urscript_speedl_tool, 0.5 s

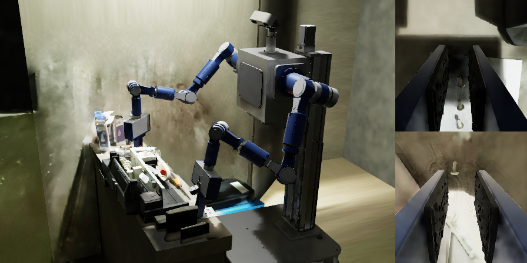R -283 815 1949, 0 100 1, 45 0 89, 17. L 4 822 1397, -20 98 -7, -34 -1 94, 13. Camera 841, 0 34 94, 100 0 0

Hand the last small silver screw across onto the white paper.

speedl(in_tool([-0.005, -0.008, 0.020, 0.00, 0.00, 0.00]), a=5) # right
rq_move(207) # right
speedl(in_tool([0.000, 0.000, 0.000, 0.00, 0.00, 0.00]), a=5) # left
rq_move(220) # left
